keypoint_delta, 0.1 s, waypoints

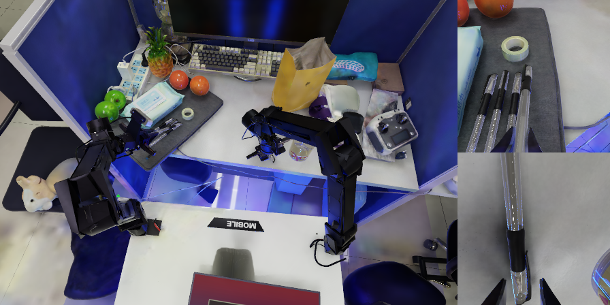R 169 874 456, 25 97 8, 91 -26 33, 23. L -244 784 496, 59 51 63, 73 -1 -68, 8. Camera 894, 1 88 47, 100 -1 0

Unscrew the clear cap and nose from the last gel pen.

R499509500497502498505499501 L501499500493500505505500494
